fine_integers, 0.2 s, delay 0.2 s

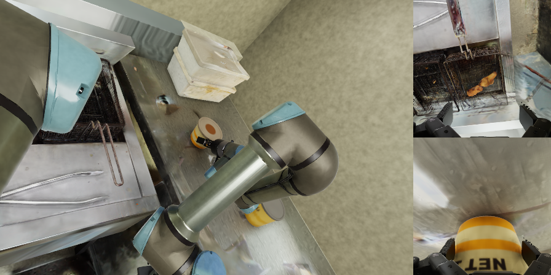R 574 -535 51, 70 -13 -71, 18 98 0, 88. L 380 311 418, 47 1 -88, -3 100 0, 88. Camera -49 207 776, 53 -61 -58, -23 -77 60
57435,-53544,5130,2083,23471,-900,8760,37957,31060,41834,-376,26533,43,8759

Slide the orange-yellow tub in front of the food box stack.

65174,-55248,5054,2330,23469,-910,8760,37958,31059,41835,-375,26533,43,8760
